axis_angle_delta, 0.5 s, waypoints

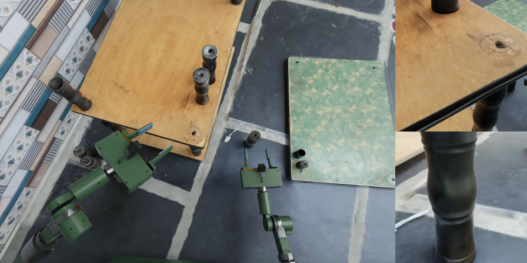R 694 -310 111, 99 9 -13, 8 -100 -3, 86. L 660 43 416, 67 -66 -34, -71 -71 -1, 86. Base. Camera 507 -103 1009, 29 5 -96, 5 -100 -4

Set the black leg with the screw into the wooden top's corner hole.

right position: -0.5 0.6 -1.3; rotation: -0.46 -0.61 0.64 2.3; gripper: 8.6
left position: 0.0 0.0 0.0
base: 0.0 0.0 0.0
